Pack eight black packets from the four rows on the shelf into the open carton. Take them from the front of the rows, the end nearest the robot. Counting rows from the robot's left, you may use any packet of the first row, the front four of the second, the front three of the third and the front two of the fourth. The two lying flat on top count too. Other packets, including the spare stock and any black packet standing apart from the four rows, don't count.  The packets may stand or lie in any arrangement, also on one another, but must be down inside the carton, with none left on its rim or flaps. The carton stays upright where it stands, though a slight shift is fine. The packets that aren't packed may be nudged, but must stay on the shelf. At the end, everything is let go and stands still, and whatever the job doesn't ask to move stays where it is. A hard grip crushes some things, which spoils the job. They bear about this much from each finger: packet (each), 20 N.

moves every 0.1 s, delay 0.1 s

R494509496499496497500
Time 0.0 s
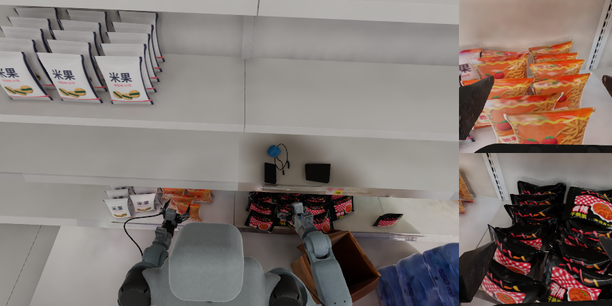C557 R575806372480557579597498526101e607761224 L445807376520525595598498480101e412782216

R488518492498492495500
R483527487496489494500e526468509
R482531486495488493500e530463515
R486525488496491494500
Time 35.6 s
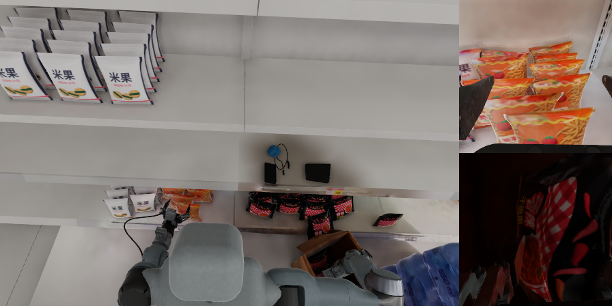C557 R636887303483598497458496590054e630731266 L445807376520525595598498480101e412782216

R505472503
R507456505
R503446508502500498500
R501441512503500497500
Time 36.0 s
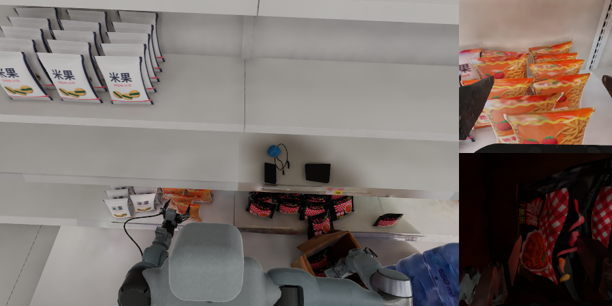C557 R637870303485599497458496591055e630718264 L445807376520525595598498480101e412782216

R497441514503500497500
R495442516503500497500
R496441516503499497500
R496441516503499497500
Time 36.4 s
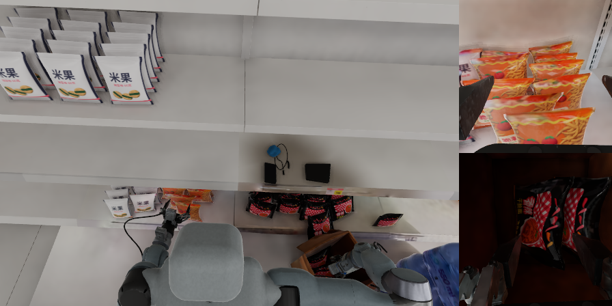C557 R635850306488599499458495591055e628700261 L445807376520525595598498480101e412782216

R497440516503500496500
R497441517503500496500
R496441518504499496500
R493444524503499497509
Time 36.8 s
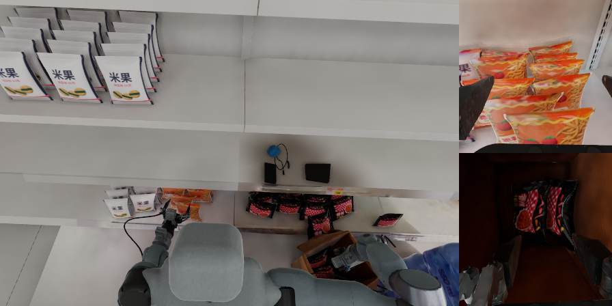C557 R633824312493600502459495591056e622682256 L445807376520525595598498480101e412782216

R490446529502499497509
R487451538502499497520
R485455542501499498515
R485459544501499498523
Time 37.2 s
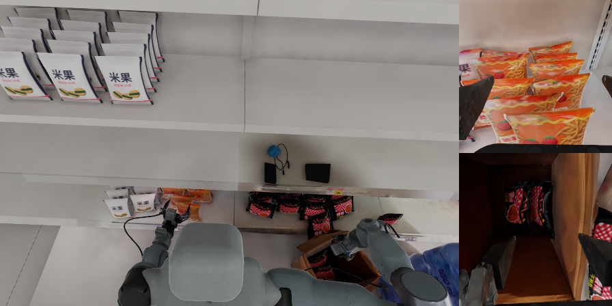C557 R626807324494600502459496591076e618675254 L445807376520525595598498480101e412782216

R487460543501499497516
R489469535502499498516
R492476528502499498509
R499487515501500499505
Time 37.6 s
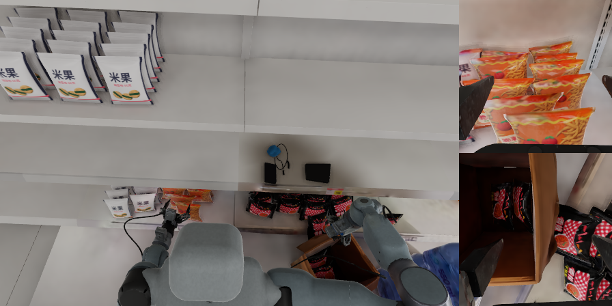C557 R621797334496600502458496591094e619675256 L445807376520525595598498480101e412782216

R502493509
R503496503
R502496503
R503497503
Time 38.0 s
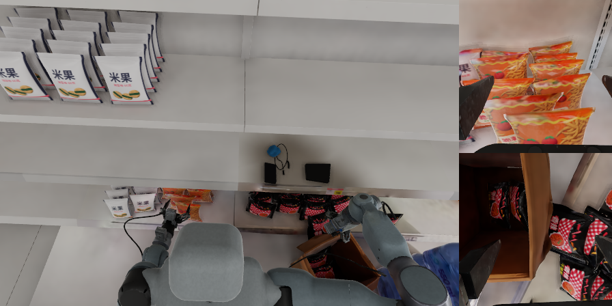C557 R621796336496600503458496590095e619676257 L445807376520525595598498480101e412782216

R503497502
R502498501
hold
hold
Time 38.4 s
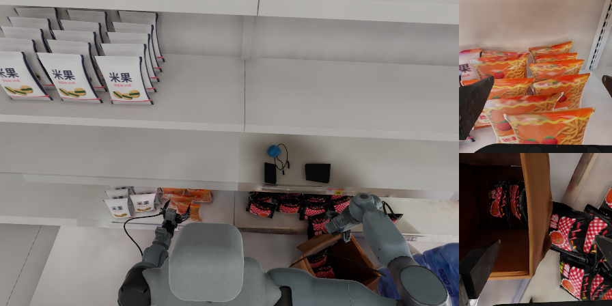C557 R621795336496600503458496591095e619676256 L445807376520525595598498480101e412782216

hold
R498503503501501500500e502503500
R490512509503505503500e506512499
R478525516506509507500e513525499
R468536523508513510500e517537499
R459543530509516512500e519547501
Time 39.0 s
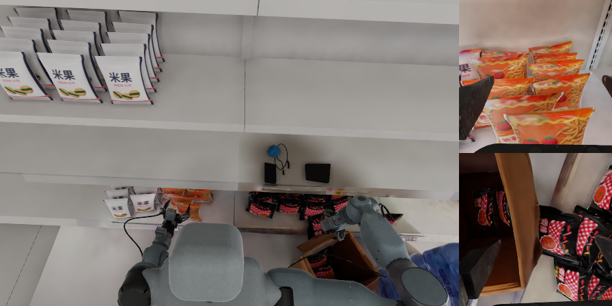C557 R615804343490599512470485594095e623685257 L445807376520525595598498480101e412782216

R450546535510518514500e519555505
R442547538509518514500e517561509
R436546539508518513500e513566516
R431542538506517512500e508566522
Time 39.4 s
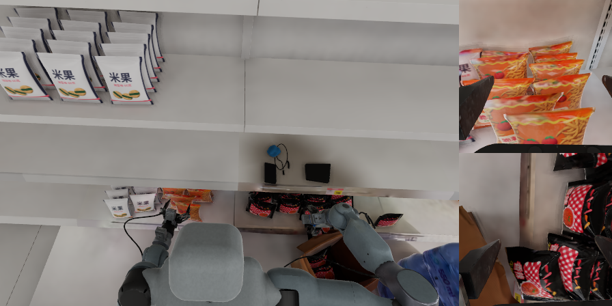C557 R594822359478593530500469595095e629708261 L445807376520525595598498480101e412782216

R429538534504514510500e503564527
R429531531503511508500e498559531
R432525524502509506500e494552532
R438520518501507504500e491544532
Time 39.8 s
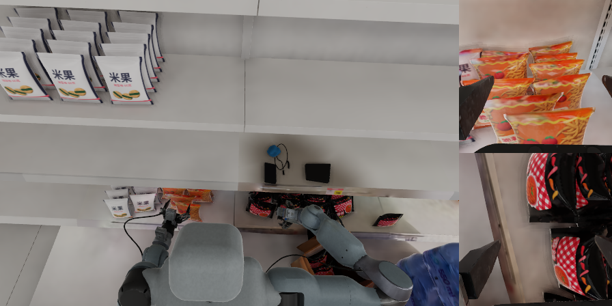C557 R567835371475588540522465591095e629731272 L445807376520525595598498480101e412782216

R447514512500504502500e490535528
R460509507500502501500e491525522
R475504504e494514513
R489502500e498506505
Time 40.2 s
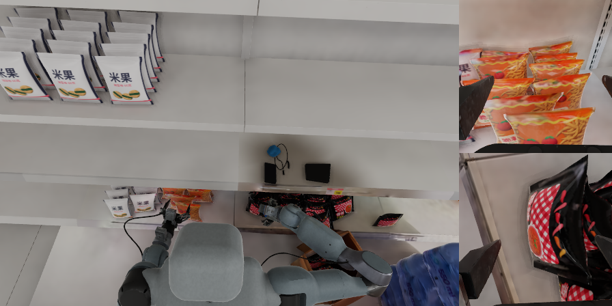C557 R551839375475588541526465590095e626743281 L445807376520525595598498480101e412782216

R497501499
hold
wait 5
R502503506499500501496
R506505512
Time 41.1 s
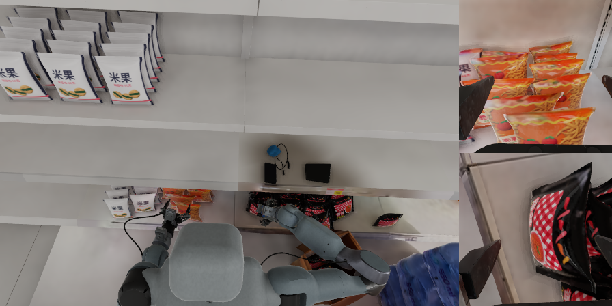C557 R550840376474588540526466591093e625744282 L445807376520525595598498480101e412782216

R511506517498501501494
R511506517498501501493
R510508517499500501490
R509510515499500501493
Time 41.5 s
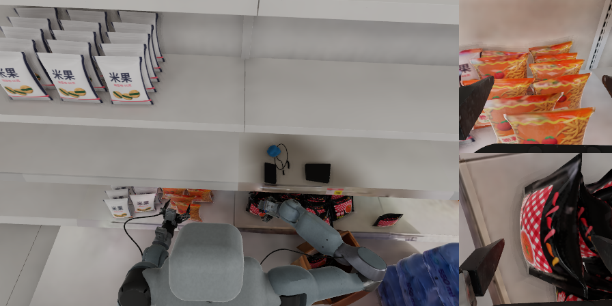C557 R553843381473588538527469591085e624746285 L445807376520525595598498480101e412782216

R507514507
R503516501
R501518497
R500518496498500500500
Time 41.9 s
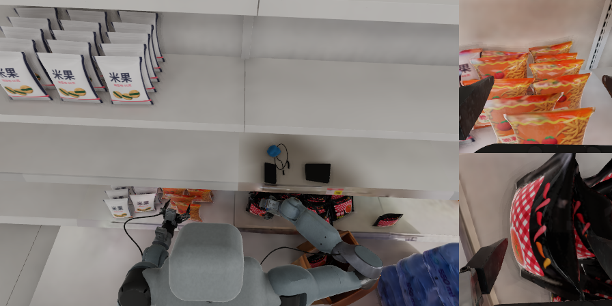C557 R554849383473588538527469591082e623749286 L445807376520525595598498480101e412782216

R499513492
R496507489
R495507488498500501500e501496502
R494510488497500501500e500497504
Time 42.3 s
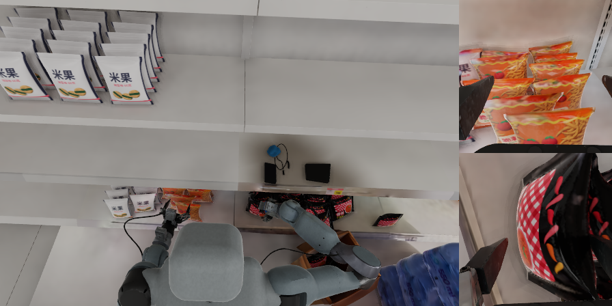C557 R553852379472589536528472592082e622750287 L445807376520525595598498480101e412782216

R495513495497499500500
R495514500497500500500
R497511501
R499509501498500501500
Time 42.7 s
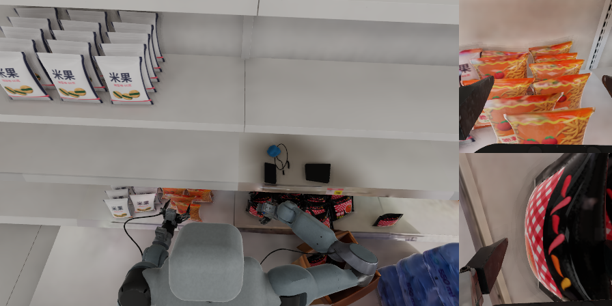C557 R550857379471590533527475593082e621752289 L445807376520525595598498480101e412782216

R499509500
R498509501
R498509500499500500500
R498507499
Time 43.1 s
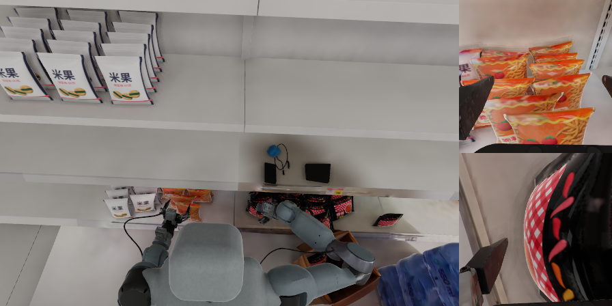C557 R550859380471590532528476593082e620753290 L445807376520525595598498480101e412782216

R499504498498500500494
R499502497499500500494
R499501498499500500489
R499501497499500500489
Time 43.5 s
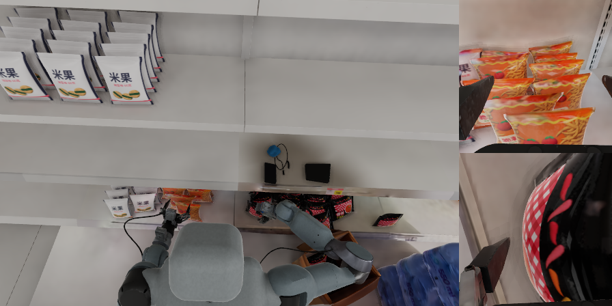C557 R549859380471590532528476593073e620754291 L445807376520525595598498480101e412782216

R499501498499500500489
R499500499500500500489
R499499499500500500489e501495504
R499499499500500500489e501494504
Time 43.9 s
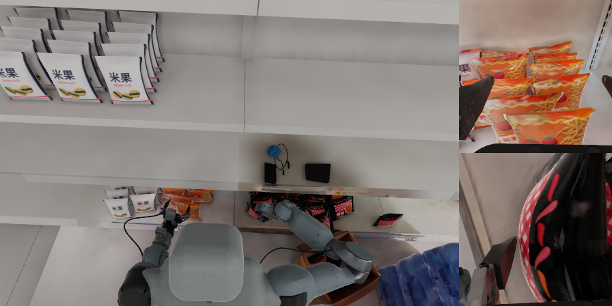C557 R549859380471590531528477593061e620753291 L445807376520525595598498480101e412782216

R501499500500500500489
R500499500499500500489
R500499499499500500489
R500498500500500500489
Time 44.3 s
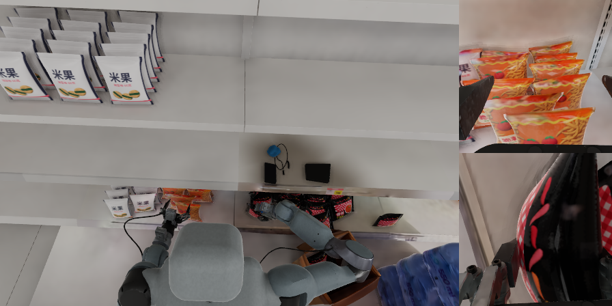C557 R549859380471591531528477593049e620752292 L445807376520525595598498480101e412782216

R500499500500500500489
R501499500500500500489
R501499500500500500489
R501499500500500500489
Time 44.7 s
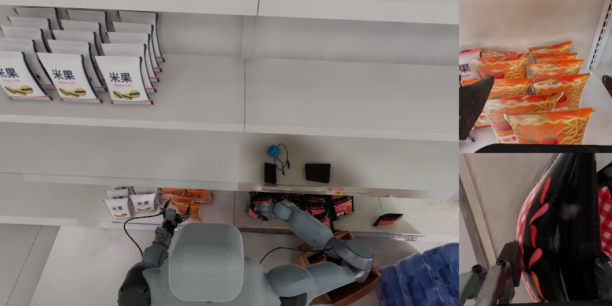C557 R549859380471591531528477593045e620752292 L445807376520525595598498480101e412782216

R500500500500500500494
R500500500500500500494
R500500500500500500494
R501490495500499500504
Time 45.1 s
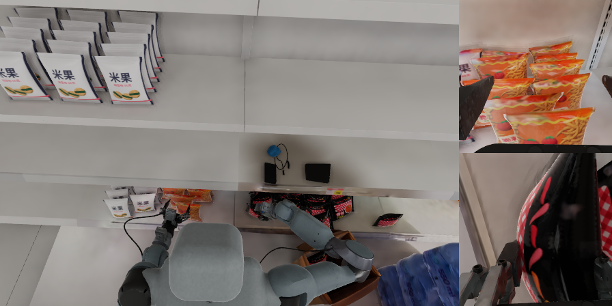C557 R549858379471591531527477593045e621750291 L445807376520525595598498480101e412782216

R501481491
R504469480502496500500
R504461472504493500500
R506456466504492499500
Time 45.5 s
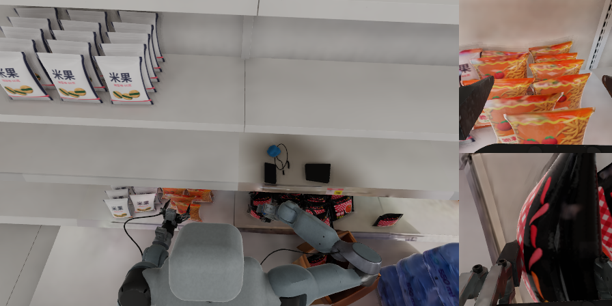C557 R552846371470590532522474594045e626741283 L445807376520525595598498480101e412782216

R502455463504492500500
R508455465504491499500
R515457467503491498500
R529462476500491495500
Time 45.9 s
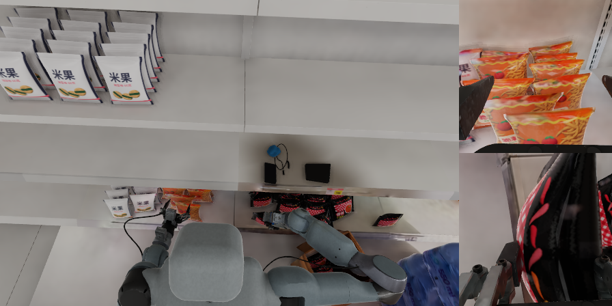C557 R557831358468589532512470595045e630727271 L445807376520525595598498480101e412782216

R539466483498491493500
R540473493499494493500
R536480497499495494500
R534484498498495495500
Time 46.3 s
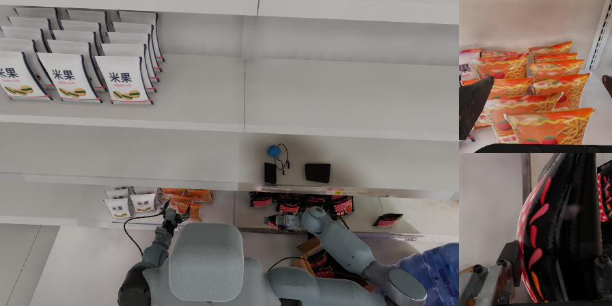C557 R573820352474593525497474596045e631715261 L445807376520525595598498480101e412782216

R524490501499498497500
R524489501499498496500
R529487497498496495500
R537483500499496494500
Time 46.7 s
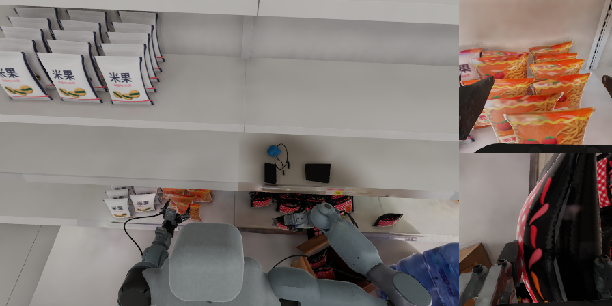C557 R584815351478595521491477597045e630712258 L445807376520525595598498480101e412782216

R524489500499498496500
R524489500499498496500
R529487497498496496500
R537484499498496495500
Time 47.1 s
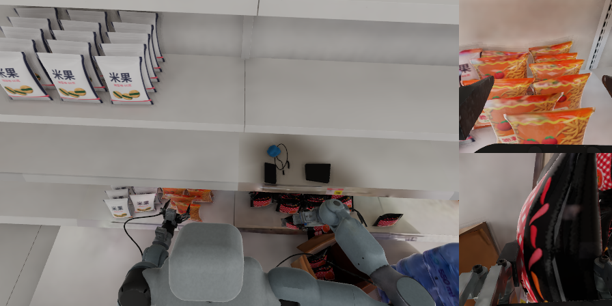C557 R592811350482597518486480597045e630710256 L445807376520525595598498480101e412782216

R525489501499498496500
R524489499499497496500
R528486494498495496500
R536483495498496494500
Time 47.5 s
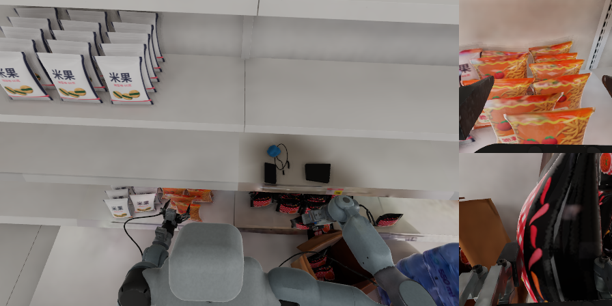C557 R603806349486598514479484596045e629709254 L445807376520525595598498480101e412782216

R524489498499498496500
R521489494499497497500
R525486486498494497500
R532483484498494496500
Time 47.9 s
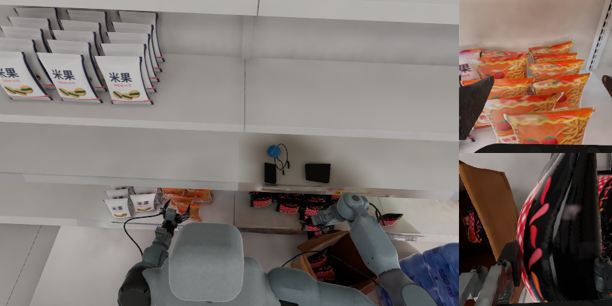C557 R614801344491599510470488595045e628706251 L445807376520525595598498480101e412782216

R521489491498497497500
R517491489498497497500
R516490486498495498500
R518489484498496498500
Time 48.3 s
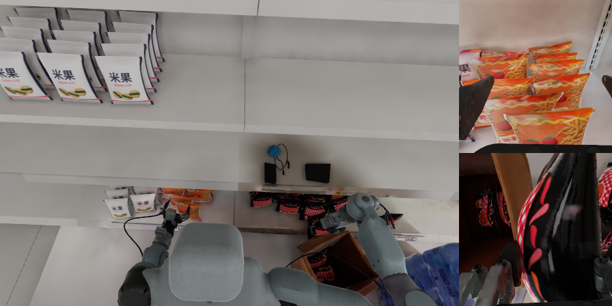C557 R620797339494600506465492593045e627703248 L445807376520525595598498480101e412782216

R514491488499497498500e495484493
R511493490499497498500e495483495
R506496494
R504497496
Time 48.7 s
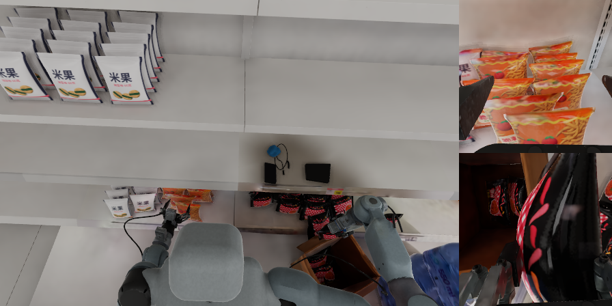C557 R625794335496600505461494592045e625698245 L445807376520525595598498480101e412782216

R505497496500498500500
R507497495
R506497495499499499500e497488500
R506497495e496486501
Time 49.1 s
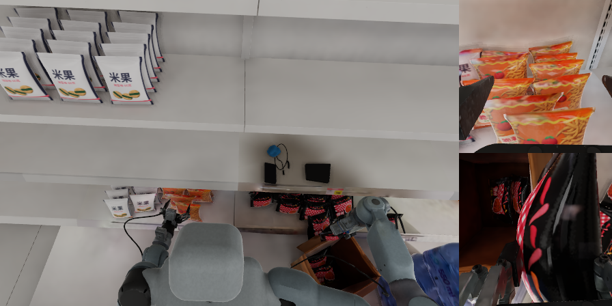C557 R626793334496600504459495591045e625696244 L445807376520525595598498480101e412782216

R506497495499498499500
R505498496
R503498499
R502499500
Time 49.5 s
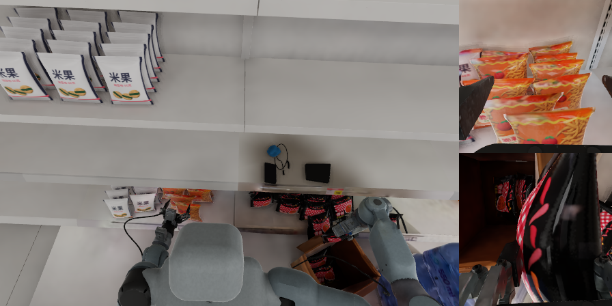C557 R628793332496600503458496591045e624693244 L445807376520525595598498480101e412782216

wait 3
R505506489498500500508
R508512479497500499500
R509518471496501499500
R507520468495500500500
